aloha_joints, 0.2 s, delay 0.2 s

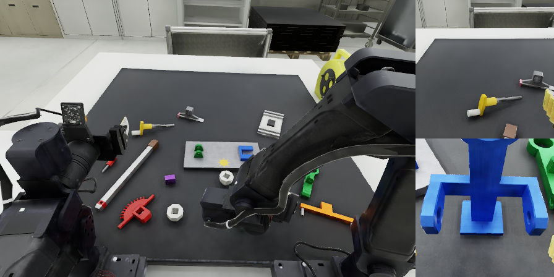R joints 73 103 38 -42 55 107, 192 -131 59, 74 -41 -54, -46 -88 4, 88. L joints 9 1 0 -2 7 0, 245 273 214, 100 -1 -4, -1 -100 1, 88. Camera -155 38 522, 76 -1 -65, 2 -100 4
[0.152, 0.017, 0.005, -0.037, 0.116, 0.007, 1.00, 1.278, 1.791, 0.660, -0.730, 0.965, 1.875, 1.00]

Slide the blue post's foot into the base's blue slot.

[0.152, 0.017, 0.005, -0.037, 0.116, 0.007, 1.00, 1.233, 1.787, 0.626, -0.654, 1.014, 1.841, 1.00]
